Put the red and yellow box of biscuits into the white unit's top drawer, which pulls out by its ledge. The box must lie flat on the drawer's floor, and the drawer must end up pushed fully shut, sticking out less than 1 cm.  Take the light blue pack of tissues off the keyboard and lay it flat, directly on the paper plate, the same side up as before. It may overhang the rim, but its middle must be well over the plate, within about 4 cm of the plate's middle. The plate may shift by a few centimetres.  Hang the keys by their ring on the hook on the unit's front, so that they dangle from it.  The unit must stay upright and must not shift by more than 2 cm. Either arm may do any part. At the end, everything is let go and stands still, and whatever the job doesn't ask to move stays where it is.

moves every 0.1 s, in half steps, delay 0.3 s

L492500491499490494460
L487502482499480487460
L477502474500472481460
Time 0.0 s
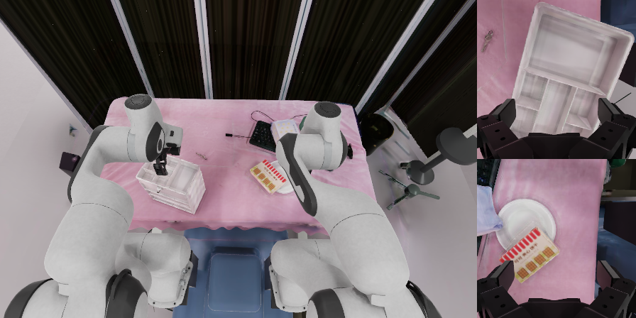C561 R565716359501600499497499400085e563629241 L441716361501600497497497400085e438630244

L478504472500468481460
L479504470498468482460
L480502472497470480460
L479502473499470479468
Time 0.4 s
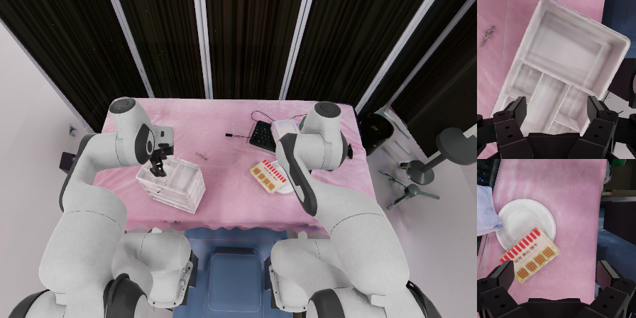C561 R565716359501600499497499400085e563629241 L437716357513599498517496402054e439632240

L478502472500470481478
L478504472500468481487
L480502472499468479500
L479502473499470479500
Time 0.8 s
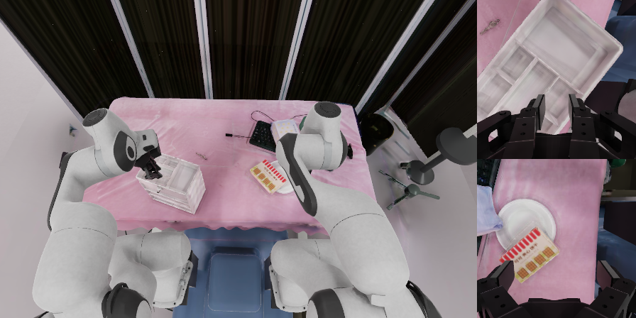C561 R565716359501600499497499400085e563629241 L432717351527596501538491408017e441635235

L479502473498470482500
L479502473498468482500
L479502473499468479500
L479502473499470479500
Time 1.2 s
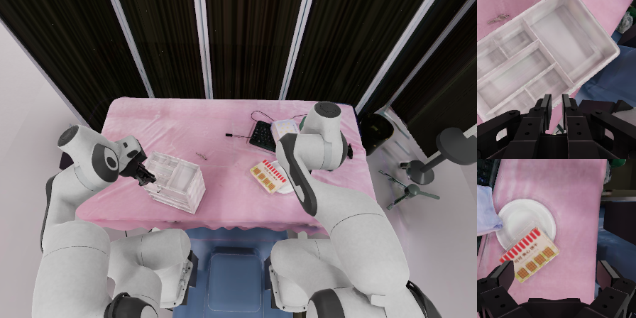C561 R565716359501600499497499400085e563629241 L427717345539592508557483420013e445639230

L480504475497470480500
L481506477496470479500
L480510479496470479500
L481514484493472478500
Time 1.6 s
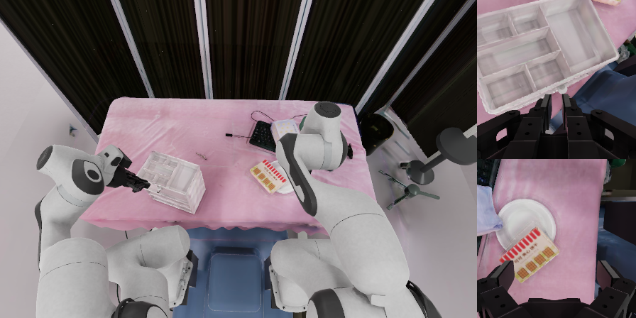C561 R565716359501600499497499400085e563629241 L423718340549585518571472436013e451642227

L483516487491474478500
L483522492489476474500
L482522494489476474500
L483524496486478473500e477458554
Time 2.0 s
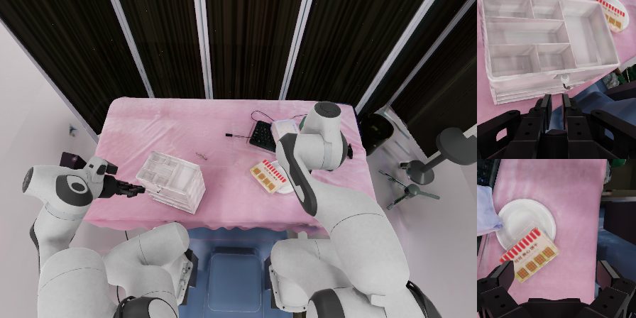C561 R565716359501600499497499400085e563629241 L419720337557579525578459452013e454642229

L484526501486480473500e470456561
L485530502486480473500
L486530504486480473500
L487530506483480473500
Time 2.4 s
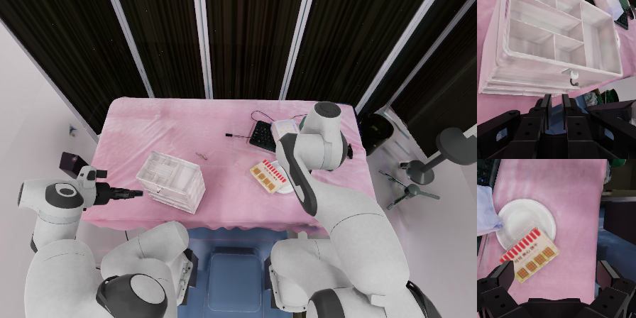C561 R565716359501600499497499400085e563629241 L416726335567568529574438473013e449634239

L485530507483482473500
L484532508485482472500
L484530505485482472500
L486530504485482472500
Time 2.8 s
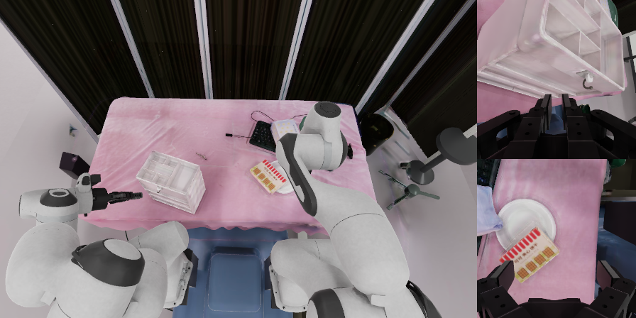C561 R565716359501600499497499400085e563629241 L413733336576557532562422492013e440627252

L484530505486482473500
L484532505486480473500
L484532505486482473500
L490518506492490484500
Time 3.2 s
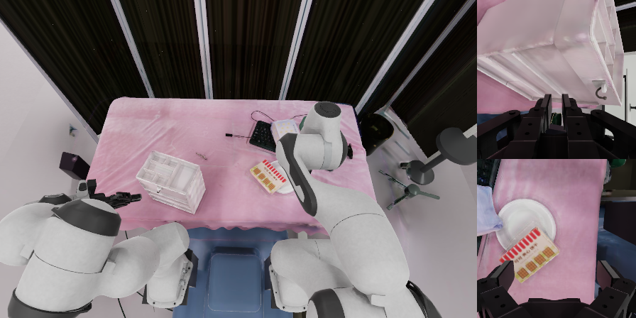C561 R565716359501600499497499400085e563629241 L411740336581545537545411510013e428623270

L490516506494492487500
L492512505493488485500
L490520499492488484500
L492514503494494490500
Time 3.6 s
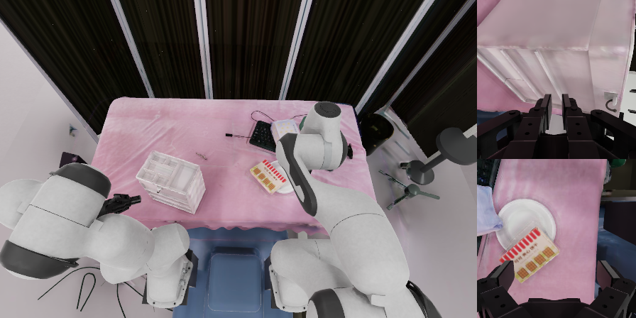C561 R565716359501600499497499400085e563629241 L409745337583537542531407521013e419624287

L492508505495494492500
L493508504495492492500
L493514500495492489500
L492514503495494489500
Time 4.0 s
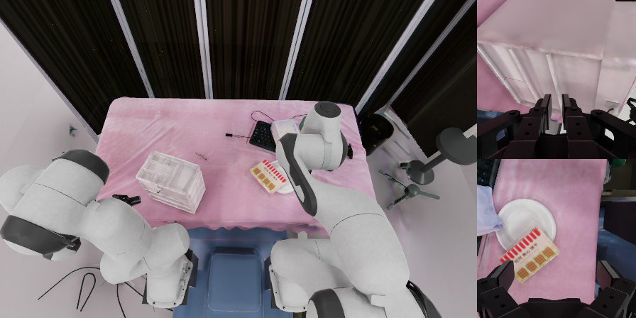C561 R565716359501600499497499400085e563629241 L408748337583532545520406528013e415626296

L493510504495496492500
L495504503
hold
hold
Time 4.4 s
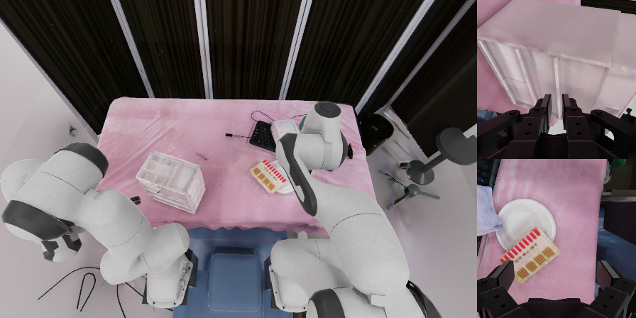C561 R565716359501600499497499400085e563629241 L407751337584527548512406532013e412629302

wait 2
L518506510
L537514517
L533514515
L526512515
L518508514
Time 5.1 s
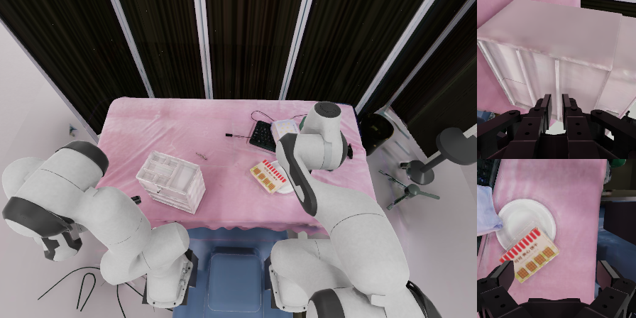C561 R565716359501600499497499400085e563629241 L410751339584527548511406533013e412629303

L527512516
L517510508
L508504509
L505504511
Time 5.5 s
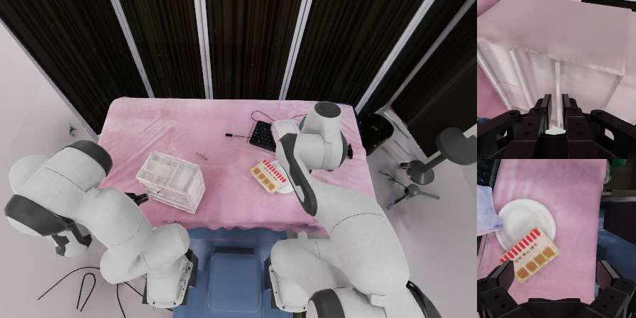C561 R565716359501600499497499400085e563629241 L415753342584527548511406533013e413629304

L508504514
L508506514
L506506513
L506506513
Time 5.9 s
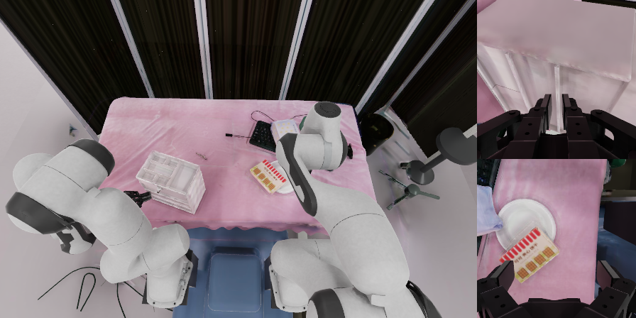C561 R565716359501600499497499400085e563629241 L416754344584527548512406532013e414629304

L504506510
L502504503500498500487
L499504503500498500487
L501502502500500500490
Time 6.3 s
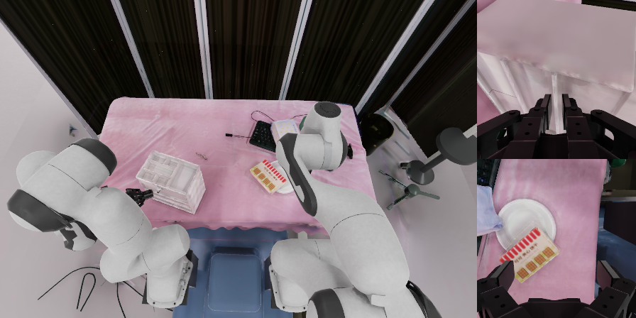C561 R565716359501600499497499400085e563629241 L417754346583527548512406532013e414629305

L502500503500500500494
L502500503500500500494
L501500502500500500494
hold
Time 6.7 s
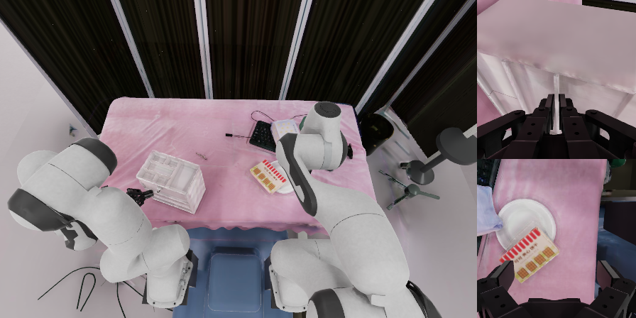C561 R565716359501600499497499400085e563629241 L417755347583527549512406533006e414629305

hold
L493500478
L483500454
L475500429
L475500426
L483500454
L485500460
L484500458
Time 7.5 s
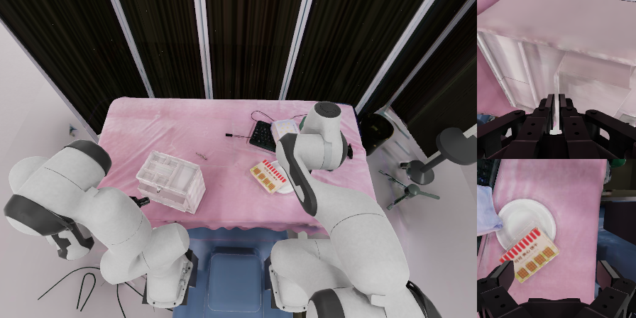C561 R565716359501600499497499400085e563629241 L413755335583527549512406533006e412629303

L483500449
L489500467
L493500481
L493500481
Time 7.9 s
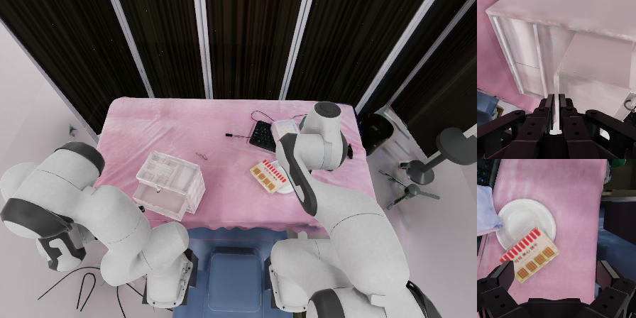C561 R565716359501600499497499400085e563629241 L410755326583527549512406533006e409630302

L491500475
L492500476
L494500483
L495500484
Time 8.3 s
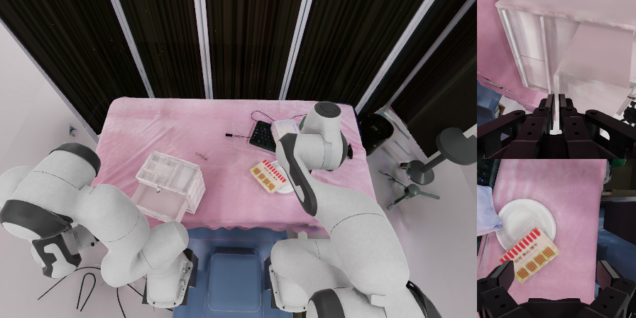C561 R565716359501600499497499400085e563629241 L409755323583527549512406533006e408630302

L495500484
L494500483
L497500488
L497500492
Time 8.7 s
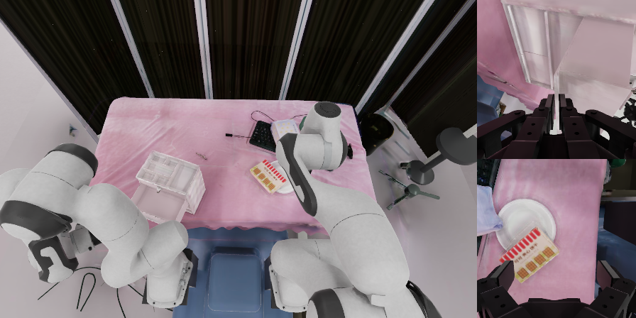C561 R565716359501600499497499400085e563629241 L408755320583527549512406533006e407631302

hold
hold
hold
L501500497502500499514
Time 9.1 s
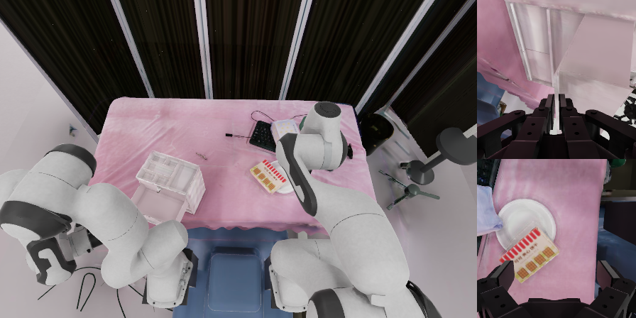C561 R565716359501600499497499400085e563629241 L407755319583527549512406533006e406631302

L501500497502500499508
L497498492500500500508
L496496486500500500506
L482476478496508505511
L474456476495514508511
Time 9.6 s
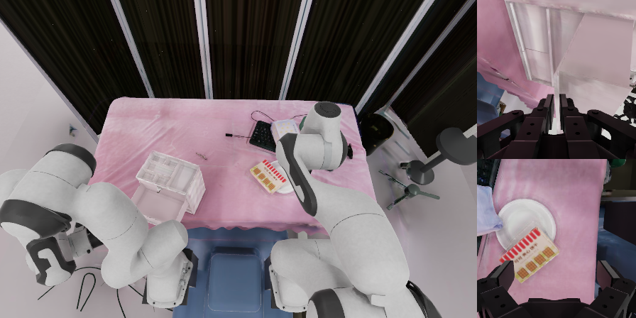C561 R565716359501600499497499400085e563629241 L407755318583527549511406532014e406631301

L472436494492516510511
L485432507491516508500
L491434515492518510500
L490460511495510508500
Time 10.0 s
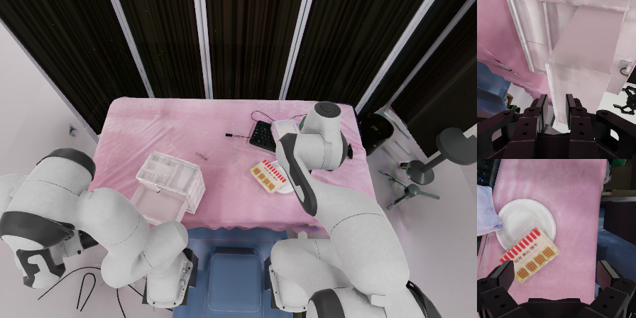C561 R565716359501600499497499400085e563629241 L402747314585532541518408534025e412627293

L493460511496510505500
L498452515494516506500
L492432529493520511500
L492452517495510508500
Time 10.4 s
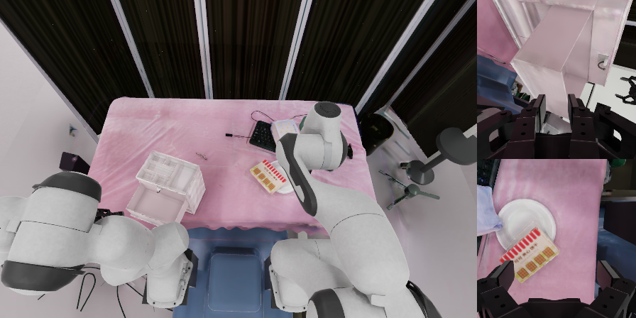C561 R565716359501600499497499400085e563629241 L400737316587537532526410535025e421623278

L512470519495512508500
L524472535495518510500
L527452554495522515500
L530462552497520514500
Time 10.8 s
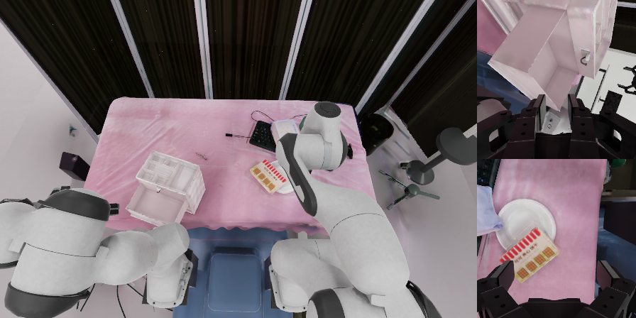C561 R565716359501600499497499400085e563629241 L399726320588543520535413535025e427623269

L537480548497518511500
L543486554496518512500
L529490539498510508500
L528492534500510507500
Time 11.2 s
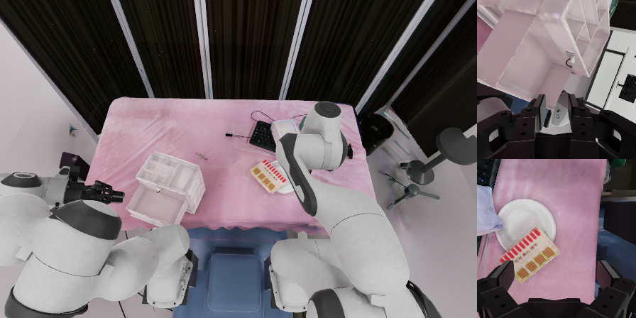C561 R565716359501600499497499400085e563629241 L406718331585552504549418530025e430623265

L534496540501512509500
L550494558498518513500
L536496543498510508500
L529498536499508506500
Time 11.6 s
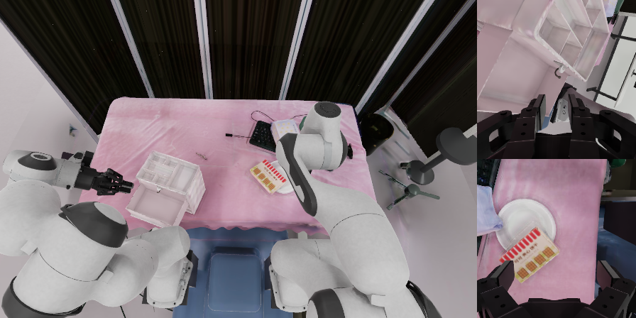C561 R565716359501600499497499400085e563629241 L413716339581558495557422526025e431623265

L533502538501512506500
L552500557500518512500
L535500544498510508500
L528500537500508507500
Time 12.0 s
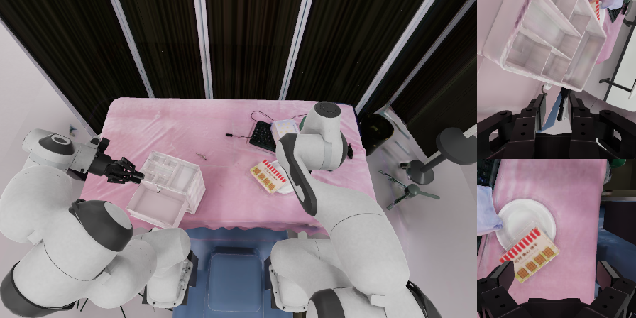C561 R565716359501600499497499400085e563629241 L421715348577563487564426520025e431622268

L531500539500510507500
L554500556499516510500
L536502543500510507500
L528502537500508507500
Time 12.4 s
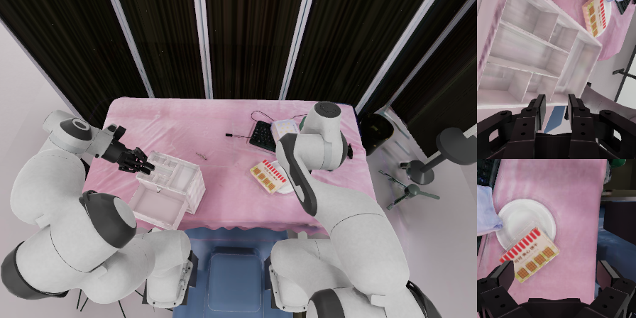C561 R565716359501600499497499400085e563629241 L429715356571567480570430514025e431622273

L533498538500512507500
L553498554500518512500
L536504543498510508500
L528504534501508506500
